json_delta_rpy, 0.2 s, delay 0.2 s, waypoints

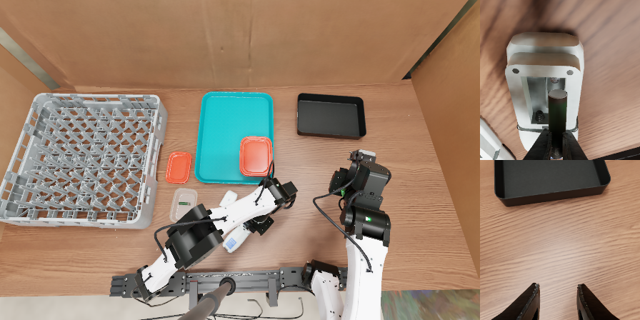R 286 -341 234, 68 -22 -70, -29 -96 2, 21. L 167 -59 45, -24 27 -93, -72 -70 -2, 9. Camera 54 -33 945, 37 0 -93, -4 -100 -1

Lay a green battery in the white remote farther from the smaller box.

{"right": {"position": {"x": -0.5, "y": 0.2, "z": -0.1}, "rotation": {"roll": 0.0, "pitch": 0.0, "yaw": -0.1}, "grip": 0.24}, "left": {"position": {"x": 4.0, "y": 2.7, "z": -5.7}, "rotation": {"roll": -0.2, "pitch": 0.1, "yaw": 0.3}, "grip": 0.00}}
